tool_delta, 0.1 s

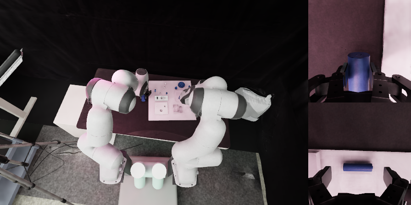R 334 1161 580, -1 100 0, 4 0 -100, 76. L -67 1164 668, -1 100 0, 100 1 2, 30. Camera 1209, 2 88 47, 100 -2 0

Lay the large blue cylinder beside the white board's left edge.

R500500500500500500501 L501499503500500500470
